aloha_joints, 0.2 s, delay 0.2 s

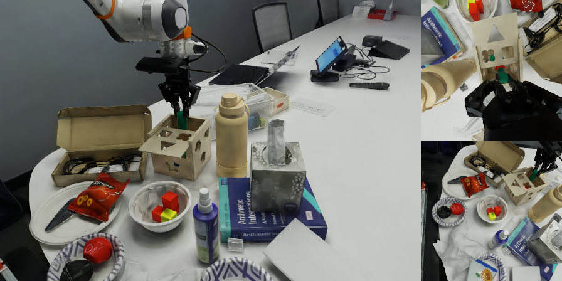R joints 15 30 7 -97 -7 122 16, 611 222 172, -6 -7 -100, -14 99 -6, 30. Camera 69 -349 558, 65 55 -53, 63 -78 -4
[0.262, 0.515, 0.115, -1.695, -0.124, 2.137, 0.281, 0.34]

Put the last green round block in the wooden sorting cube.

[0.273, 0.564, 0.095, -1.744, -0.146, 2.252, 0.306, 0.00]
